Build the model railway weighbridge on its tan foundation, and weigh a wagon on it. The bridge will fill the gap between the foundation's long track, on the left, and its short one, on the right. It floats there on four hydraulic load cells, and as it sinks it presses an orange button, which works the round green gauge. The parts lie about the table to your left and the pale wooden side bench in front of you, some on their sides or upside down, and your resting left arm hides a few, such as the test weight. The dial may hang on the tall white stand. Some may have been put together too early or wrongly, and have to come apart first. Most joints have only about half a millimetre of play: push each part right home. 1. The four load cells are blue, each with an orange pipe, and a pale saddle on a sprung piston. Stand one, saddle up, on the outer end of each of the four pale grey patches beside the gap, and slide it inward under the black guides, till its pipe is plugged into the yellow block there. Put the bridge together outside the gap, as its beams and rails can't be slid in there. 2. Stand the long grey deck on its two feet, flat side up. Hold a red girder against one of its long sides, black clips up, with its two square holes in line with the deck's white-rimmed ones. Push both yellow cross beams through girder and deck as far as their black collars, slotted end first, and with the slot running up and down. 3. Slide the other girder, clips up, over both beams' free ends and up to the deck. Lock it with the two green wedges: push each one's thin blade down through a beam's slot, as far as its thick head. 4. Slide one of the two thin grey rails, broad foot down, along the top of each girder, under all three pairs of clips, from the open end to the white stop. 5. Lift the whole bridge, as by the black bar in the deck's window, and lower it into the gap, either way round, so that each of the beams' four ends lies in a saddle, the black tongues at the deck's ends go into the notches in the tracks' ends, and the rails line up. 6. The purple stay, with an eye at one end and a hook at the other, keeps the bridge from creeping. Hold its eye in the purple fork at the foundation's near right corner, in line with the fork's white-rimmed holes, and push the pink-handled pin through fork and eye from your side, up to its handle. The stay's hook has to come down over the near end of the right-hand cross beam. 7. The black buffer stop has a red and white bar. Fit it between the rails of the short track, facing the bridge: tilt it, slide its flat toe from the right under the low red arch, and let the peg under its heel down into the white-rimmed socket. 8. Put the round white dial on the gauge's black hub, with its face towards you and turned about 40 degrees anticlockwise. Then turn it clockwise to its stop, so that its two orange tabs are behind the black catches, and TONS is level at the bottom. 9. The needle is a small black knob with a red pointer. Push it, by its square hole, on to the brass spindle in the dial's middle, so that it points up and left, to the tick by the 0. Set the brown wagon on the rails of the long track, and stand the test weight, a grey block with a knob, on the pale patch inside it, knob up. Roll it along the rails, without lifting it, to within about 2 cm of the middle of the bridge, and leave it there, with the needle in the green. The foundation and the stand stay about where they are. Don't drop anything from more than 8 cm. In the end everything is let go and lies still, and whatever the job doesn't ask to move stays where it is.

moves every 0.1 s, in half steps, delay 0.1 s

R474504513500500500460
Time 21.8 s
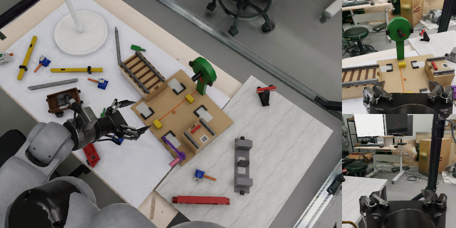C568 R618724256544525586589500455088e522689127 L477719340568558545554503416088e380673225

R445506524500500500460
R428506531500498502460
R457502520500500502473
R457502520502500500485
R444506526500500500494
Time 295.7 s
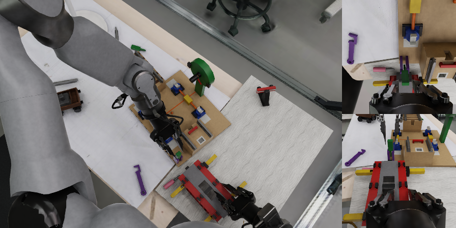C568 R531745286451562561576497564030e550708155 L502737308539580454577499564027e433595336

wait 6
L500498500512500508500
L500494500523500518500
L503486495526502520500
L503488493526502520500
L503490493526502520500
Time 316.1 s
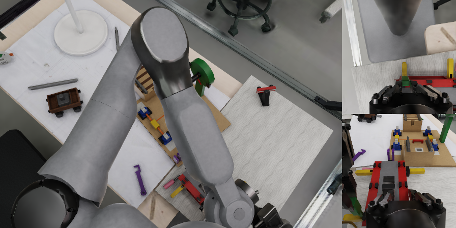C568 R531745286451562561576497564030e550708155 L526736261500600503434498575015e489624337

L498510498
L498508498
L498508500
L498508500
L498508500
L498508500
L498508500
L498508500
L498508500
L498508500
L498508500
L498508500
L498508500
L498504500
L498502500
L498498500
L500494500
L500496500
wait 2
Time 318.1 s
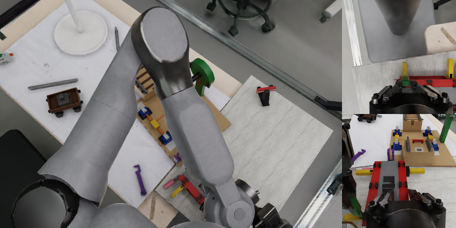C568 R531745286451562561576497564030e550708155 L526735261500600503434498575015e488623337

hold
L500476500
L500450500498500502490
L511422506496490501490
L518406513491480497490
L528396520489474496490e435434511
L530396523487470498490e434428505
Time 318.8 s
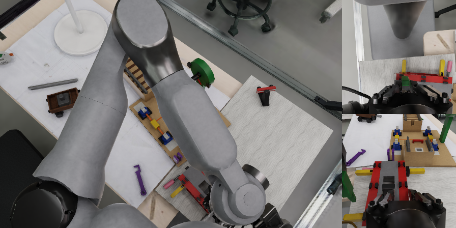C568 R531745286451562561576497564030e550708155 L527719262498600497427500568015e480617339

L538414530487468496490
L536432530487466498490
L531452529486466500490e452478504
L535464528486464498490e456478501
L530480533486464498490
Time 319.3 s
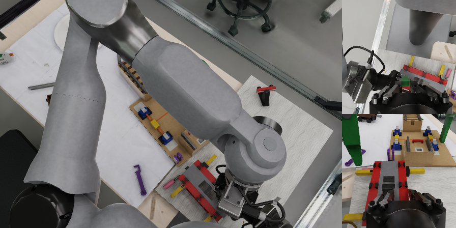C568 R531745286451562561576497564030e550708155 L535700268501599484410508543015e466607341

L529490529486464500490
L527496528484464503490
L527498528484466501490
L527500530484464501490e470512505
L527502528484464501490e474510504
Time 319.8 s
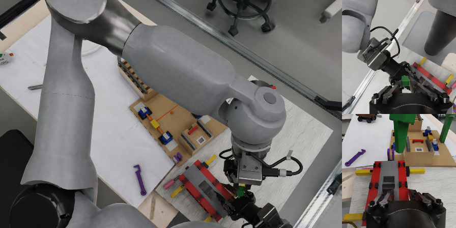C568 R531745286451562561576497564030e550708155 L542697275508595471401511512015e457610343

L527506530486464500490
L527508528486466502490
L525512528484466503490
L527514528484464501490
L525526528484464501490
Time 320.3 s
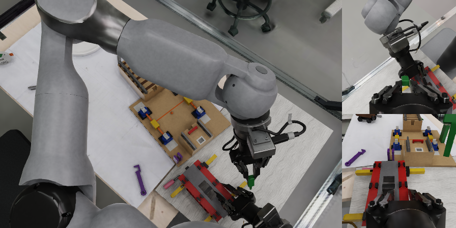C568 R531745286451562561576497564030e550708155 L550698283518591462403510479015e450615345

L525536526484466501490
L523552527486468502490e490524504
L520564525486470502490e496522503
L511556518490480504490
L506560513492484503490
